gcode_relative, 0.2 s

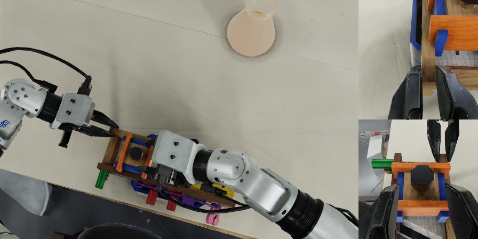R 224 37 158, 5 86 -50, 100 -6 0, 39. L 264 118 109, -6 -87 -50, -100 7 0, 12. Camera 102 -44 918, 25 6 -97, 22 -98 0

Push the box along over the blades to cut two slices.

T1 G91 G1 X0.6 Y5.3 Z-4.0 A-0.1 B0.1 C-0.2 S37.9
T2 G91 G1 X0.0 Y0.0 Z0.0 A0.0 B0.0 C0.0 S0.0
